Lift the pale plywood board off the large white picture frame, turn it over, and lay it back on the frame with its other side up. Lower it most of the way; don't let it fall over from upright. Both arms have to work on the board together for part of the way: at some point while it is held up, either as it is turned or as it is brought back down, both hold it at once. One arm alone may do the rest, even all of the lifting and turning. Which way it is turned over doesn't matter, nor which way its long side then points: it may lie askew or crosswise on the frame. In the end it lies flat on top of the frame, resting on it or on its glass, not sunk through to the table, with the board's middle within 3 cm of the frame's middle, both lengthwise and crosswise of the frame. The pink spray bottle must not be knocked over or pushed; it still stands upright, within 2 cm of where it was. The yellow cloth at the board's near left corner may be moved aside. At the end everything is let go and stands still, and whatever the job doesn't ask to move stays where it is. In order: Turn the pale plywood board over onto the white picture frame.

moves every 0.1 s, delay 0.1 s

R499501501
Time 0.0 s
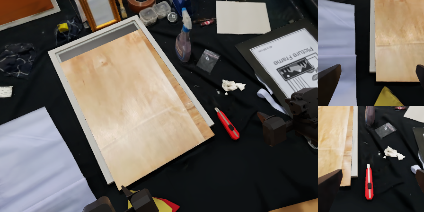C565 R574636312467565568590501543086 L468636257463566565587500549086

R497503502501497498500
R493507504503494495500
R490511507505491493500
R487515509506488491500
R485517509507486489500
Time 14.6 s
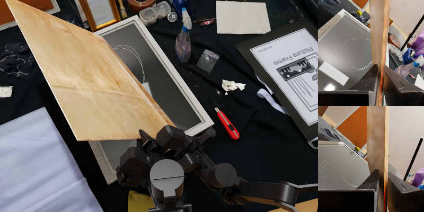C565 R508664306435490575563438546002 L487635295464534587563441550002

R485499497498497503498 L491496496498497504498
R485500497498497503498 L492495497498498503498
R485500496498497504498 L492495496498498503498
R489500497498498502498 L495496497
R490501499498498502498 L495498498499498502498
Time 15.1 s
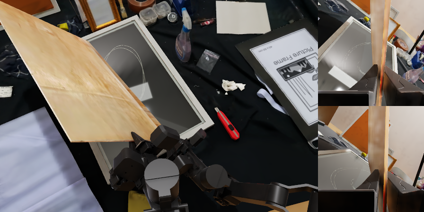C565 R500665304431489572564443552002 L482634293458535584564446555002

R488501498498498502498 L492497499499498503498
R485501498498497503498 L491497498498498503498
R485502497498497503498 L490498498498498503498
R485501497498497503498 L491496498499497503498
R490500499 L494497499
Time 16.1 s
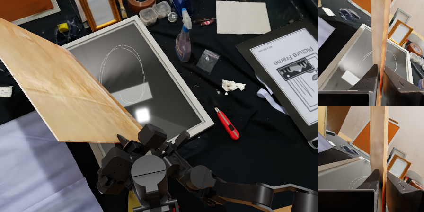C565 R489667301427489567563452561002 L473633291449537578564455563002

R492501499498499501498 L494498499499498501498
R495501500 L497498500
R495500500 L497498500
R494502501499500500498 L496500501499500501498
R493501500499499501498 L495499501
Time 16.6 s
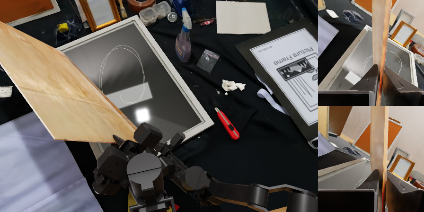C565 R485667300426489566563454563002 L471633291447538576563457565002

R495501500 L496498501499500501498
R495501500499500501498 L497498501
R496501500 L497498501499499501498
R496501501498500500498 L498499501
R496502501 L497499500
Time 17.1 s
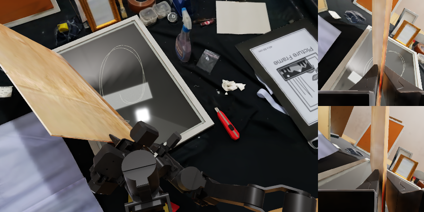C565 R483668300425489566563456564002 L469634292447539575563459566002

R496501500499499500498 L497499501499500500498
R496501500499499500498 L497499502
R497501501498500499498 L497499502498500500498
R497502501 L497500502498500499498
R497503500498500499498 L497500502
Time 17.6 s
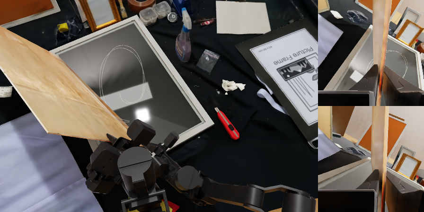C565 R481668300425492566562457566002 L467634292446541573562461568002

R497503501498499499498 L496500502498499499498
R497502500 L497500502
R499502500 L499500501
R500503500 L500500501
R499502500
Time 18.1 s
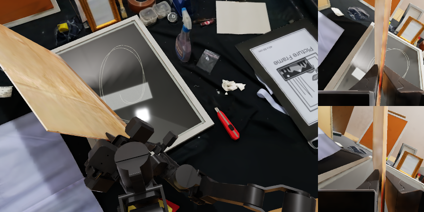C565 R480669301425493566562459567002 L466634293447544572562462569002

R499502499
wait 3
R501501499499500499522
R503501498499500500522
R506501494500500500538 L499501499
R510498493500501501518 L499502499499500501498
R509497494500501501509 L499503498
R510498495500500501513 L500501498498500502498
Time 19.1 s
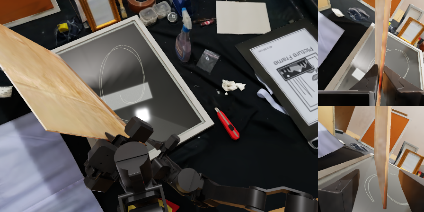C565 R482671298425495565561458567045 L466634293446544572562462569002

R512497494499500501516 L500502499498501503498
R513498493499500501507 L500502499498502503498
R513497494499501501500 L500502499499502503498
R511498495
R512496498498501502500 L500501499499501502498
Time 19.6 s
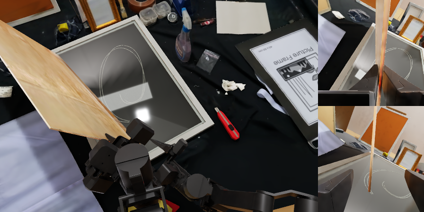C565 R488671295425496566561458567061 L466635293446543572565467569002

R514496501497501502500 L500501499498502503498
R515496502496501501500 L500502498498502504498
R515496501496501501500 L501502498498502504498
R515497502496501501500 L500502499498502504498
R510498501 L500500499499501503498
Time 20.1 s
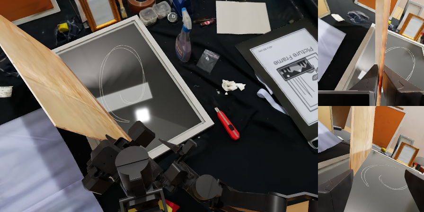C565 R495670294426499567563463568061 L466636292446542573569472567002

R511496502498501501500 L500501499499502504498
R513496502497501502500 L501501499499502505498
R515496502497501502500 L500502499498502506498
R516497503496501501500 L501502499498503506498
R516497503496501501500 L500501498499503506498
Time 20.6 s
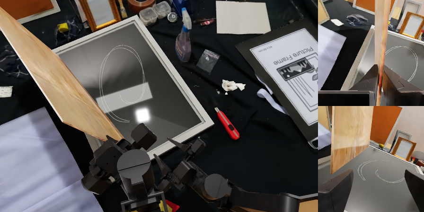C565 R501670295427502569564466569061 L466637292445540574573479565002

R510497502 L499501499499501504498
R510497502498501501500 L500501499499501504498
R512496502497501501500 L500502499499502506498
R515497502497501501500 L501503499499503508498
R515497502497501502500 L501502499499503508498
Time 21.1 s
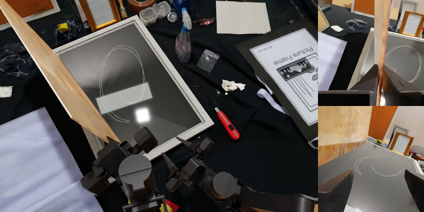C565 R507669296428505570565470569061 L466638291445537575576486563002

R515497502497501501500 L501501499499502507498
R510497502 L500501499499501504498
R510496502498501501500 L501501500500502505498
R513498503497501501500 L502501500500502507498
R516498503496501501500 L502502500500502508498
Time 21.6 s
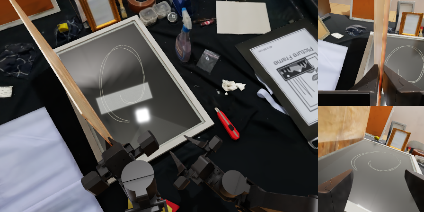C565 R514669297430508571567474570061 L466639291444531577580496560001

R516497503496501502500 L502501500500503507499
R515496502496501502500 L502502500500503507499
R510496502 L501500500500502505499
R510498502498501501500 L502501500500502506499
R512497502498501501500 L504502501500502508499
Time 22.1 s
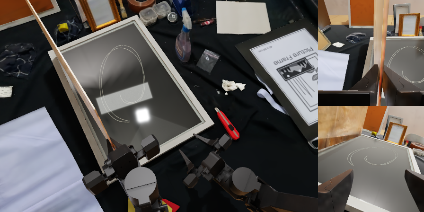C565 R520668298431511571568479570061 L467640291444525579583506556001

R515497503497501501500 L505504502500503510499
R515496503496501501500 L505503502500503510499
R515497503496501501500 L504505501500503510499
R515496503497501502500 L506504502500504511499
R515497503497501501500 L506505502500504511499
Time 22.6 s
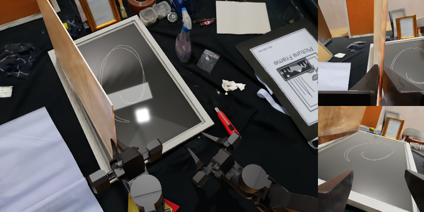C565 R527668299432515571569483570061 L469641292445516582583520552001

R513497503497501501500 L506504502500503509499
R513498502497501501500 L506505502500503509499
R514498502497501501500 L507505503500504511499
R515496503497501502500 L508505503500504512499
R510497502 L506504502499503508499
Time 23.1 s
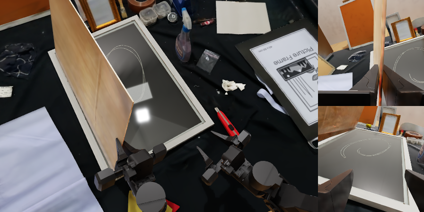C565 R534668300433519572571487570061 L472644293449506586581535546001

R510497502498501501500 L506505502499503508499
R512497502497501501500 L509507504499504510499
R514497502497501501500 L510508504499504512499
R513498502497501501500 L510508504498504511499
R513498502497501501500 L510509504498505511499
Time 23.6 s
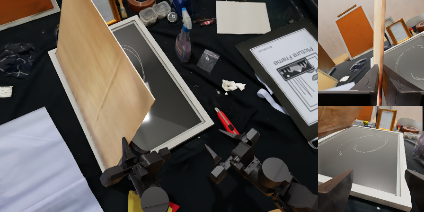C565 R540667301434521572572491569061 L476647295454500589577550540001

R512498502497500501500 L509509504498504511499
R511498502497500501500 L509510504497503511499
R510497502 L510510504496503510499
R510497502498501501500 L510511504496503510499
R507497502 L506507503498502506499
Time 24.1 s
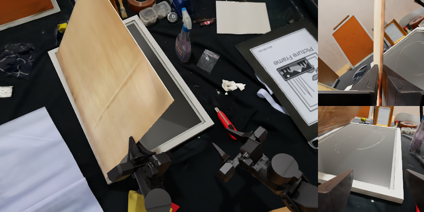C565 R545667302434524571573495569061 L480652297460497591570563533001

R506498501 L507506503497501506499
R507498501499501501500 L509508504496501507499
R508497501498501501500 L510511504495502508499
R505497501 L506508503497501506499
R505497501 L506507503497501506499
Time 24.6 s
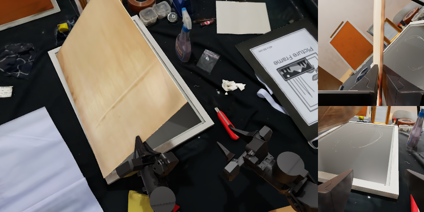C565 R549667302435526572574497568061 L484656299463498593562574526001

R505497501499500501500 L508509503495501507499
R506497501 L510511504494501508499
R504498501 L506507503496501506499
R504497501 L506507503497501506499
R504497501499501501500 L508509504496501507499
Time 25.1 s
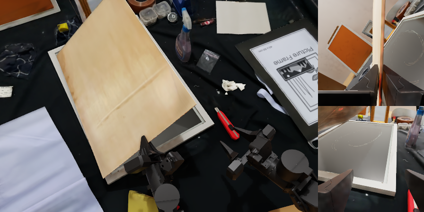C565 R551667303435527571574499568061 L487661300465501594552583519001

R505497501 L509512504494501508499
R503497501 L506507503496501505499
R502497501 L505508503496501506499
R501497501 L507509504495501508499
R500497500 L509511505494501509499
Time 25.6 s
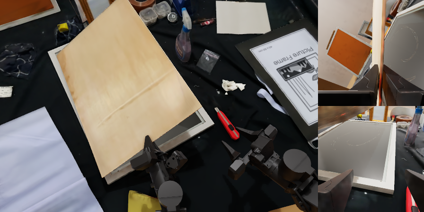C565 R553667303436528571574499567061 L490665302467504594543590511001

R500498500 L506506503497501505499
R500498500 L506507503496501505499
L506510504494500507499
L507511505494501508499
L508512505493501509499
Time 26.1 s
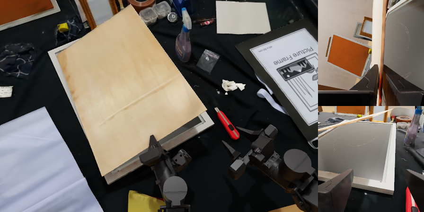C565 R553666303435528571574500567061 L494670303467509594530595502001

L508511505492501510499
L507509504493501508499
L506509504492501508499
L507510504491501510498
L504507503494501507498
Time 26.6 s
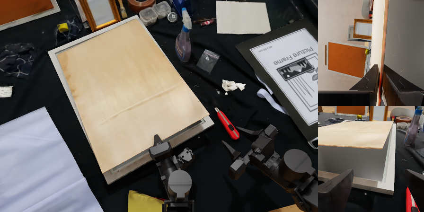C565 R553666303435527571574500567061 L496675305467515593518598490002

L503506502496501504498
L504506502497501503498
L503509502492501501520
L501511501488502498520
L500511501487502497534
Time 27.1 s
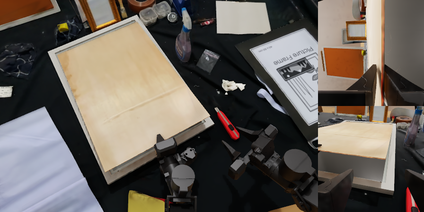C565 R553666303435527571574500567061 L498679306467525591509597477015

L500509502489502497515
L501506502492501498509
L501505502493501498515
L501504503493502498518
L500506503493502498508
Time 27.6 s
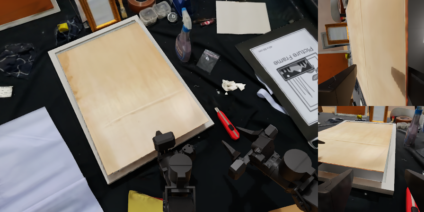C565 R553666303435527571574500567061 L498684307471541586512591461055

L500505502494501498500
L500502502497501499500
L500504501497501499519
L501504502496501499519
L501504502496501499508
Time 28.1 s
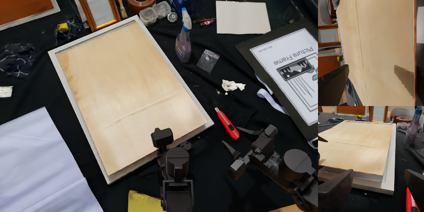C565 R553666303435527571574500567061 L498685308473548584514588454068

L500504502496501499500
L500504502496501499500
L500505502495501499500
L500503502497501499500
L500503502497500499510
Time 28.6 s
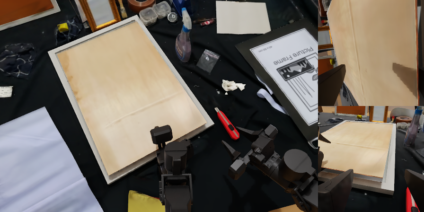C565 R553666303435527571574500567061 L498687308475555580515584447076

L500503502497500499510
L499504502496501499505
L500504502496501499500
L500502501
hold
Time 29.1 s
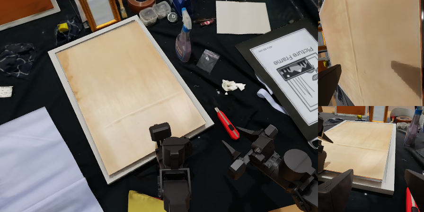C565 R553666303435527571574500567061 L498689309476559577516580443086

hold
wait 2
L503500495
L506500490
L505501491
L505499492
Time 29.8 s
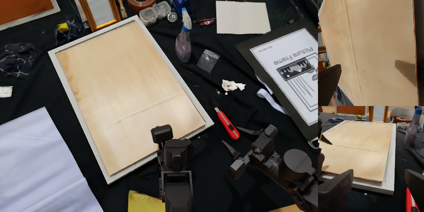C565 R553666303435527571574500567061 L499689307477560577515580442086

L506501489
L505500491
L506495490
L507490486
L509482482
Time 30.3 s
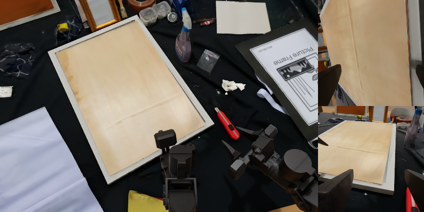C565 R553666303435527571574500567061 L501688304477559577515580443086

L511477480
L510475483
L508478485
L504488492
L501497497
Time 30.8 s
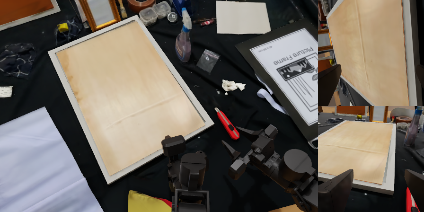C565 R553666303435527571574500567061 L507676295477559577515581443086

hold
hold
hold
hold
hold
